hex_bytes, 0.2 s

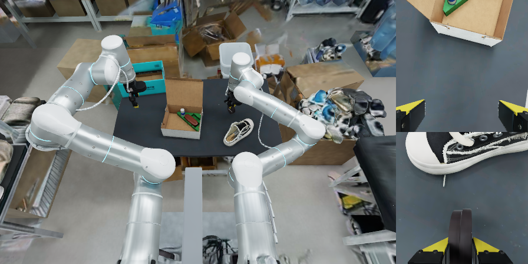R 212 1161 940, -1 100 0, -89 -1 -46, 24. L -409 996 857, 0 100 0, 12 0 -99, 85. Camera 1266, -2 85 53, 100 2 0

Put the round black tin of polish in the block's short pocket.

82A85D7858097FB7ECFFF80080080080080080000E
